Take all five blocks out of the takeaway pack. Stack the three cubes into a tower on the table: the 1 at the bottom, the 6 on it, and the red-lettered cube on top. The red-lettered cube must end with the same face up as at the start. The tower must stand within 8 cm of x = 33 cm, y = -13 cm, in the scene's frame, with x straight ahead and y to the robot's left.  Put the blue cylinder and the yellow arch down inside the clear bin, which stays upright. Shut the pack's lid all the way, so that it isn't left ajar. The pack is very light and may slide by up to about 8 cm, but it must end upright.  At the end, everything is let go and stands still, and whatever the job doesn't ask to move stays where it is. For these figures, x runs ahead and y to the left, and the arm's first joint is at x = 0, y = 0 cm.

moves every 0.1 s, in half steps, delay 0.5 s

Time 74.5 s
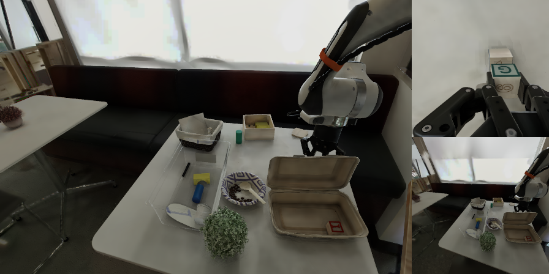C534 R584633391489599490572501431030e600473336

R505504503
hold
hold
hold
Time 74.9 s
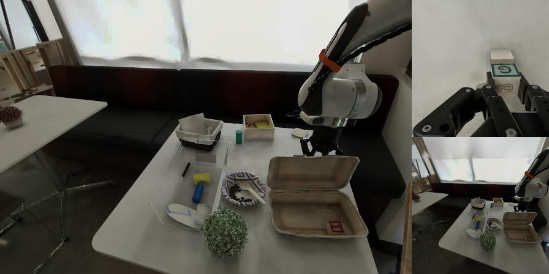C534 R584634392490599490574501432030e600473336

hold
R500500498500500500518
R500500498500500500518
R500500498500500500518
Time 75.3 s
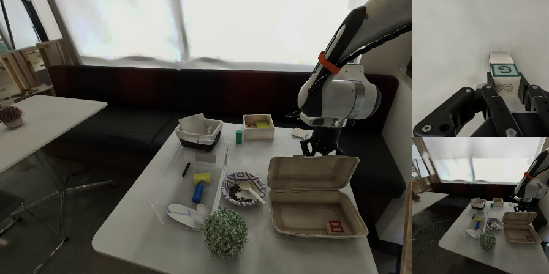C534 R585635392490599490575500434030e600474337

R500500498500500500513
hold
hold
hold
hold
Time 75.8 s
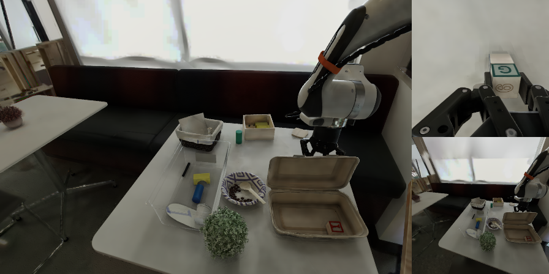C534 R585635392490599490575500434040e600474337

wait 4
R500480500
R500462500
R500428498495506493500
R499398494488514488500
R494374485481530479500
R489364479478542473500
R490364473479556465500
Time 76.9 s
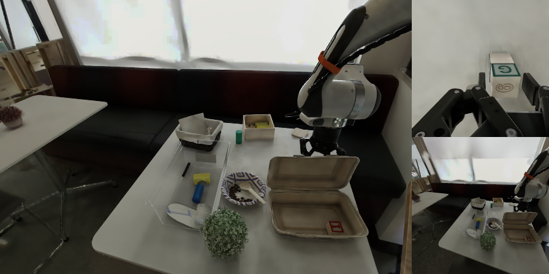C534 R585635392491599490576500435049e600473336

R493368467482566460500
R494378458485574456500
R495384452491578453500
R496396444497582452500
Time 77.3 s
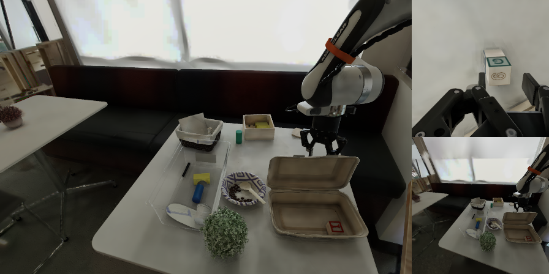C534 R586624393499599485572490431049e603469330

R496404436501584451500
R497414426507586452500
R496422418511586452500
R494434408517586453500
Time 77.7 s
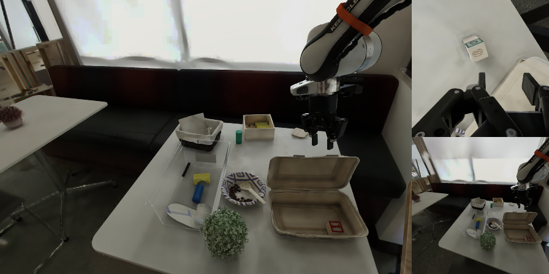C534 R584607389511596474544472415049e609464322

R493444400521584454500
R496458391526584456500
R497468387528584457500
R499486389531584461500
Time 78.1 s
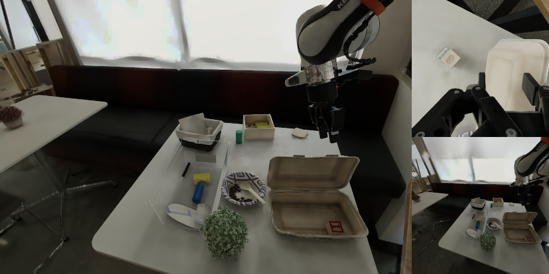C534 R583595380522592468499467405049e613462316

R502500393535584462500
R503524400539584466500
R501544411544584469500
R500568419547584475500
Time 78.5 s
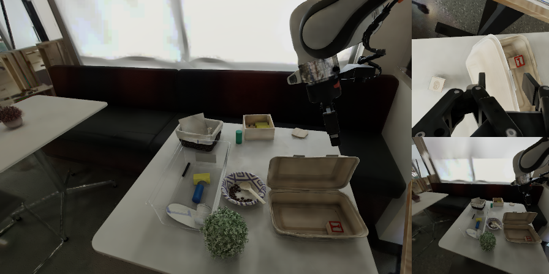C534 R581589368528590467454482413049e618460310

R501584425549582478500
R502600435552580486500
R503612441553576492500
R507612454550564498500
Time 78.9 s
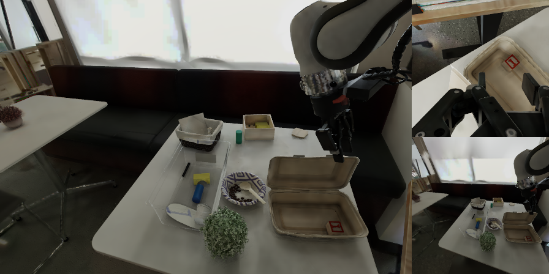C534 R579592351532590470419509443049e623459304

R509612466543552502500
R509596480531536501500
R508584489518524501500
R506562497508516499500
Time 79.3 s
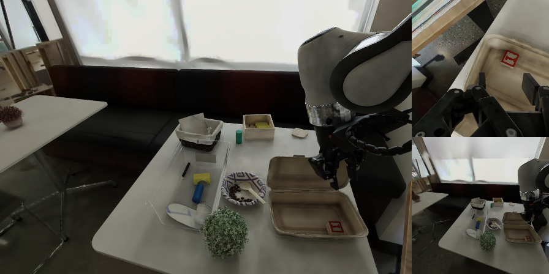C534 R577604342529593480406525478049e622459302

R504546501504512497500
R505528503502508498500
R501514504502506498500
R499506506502506498500
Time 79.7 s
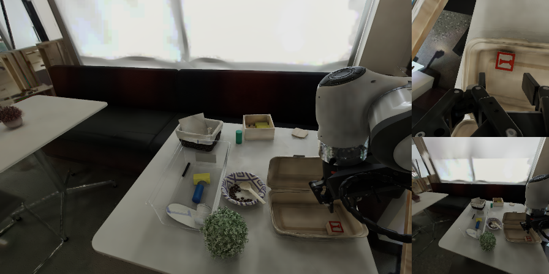C534 R577620337524597494403524504049e615460305

R499502506502506498500
R501502506502506498500
R501502506502506498500
R503502504502506498500
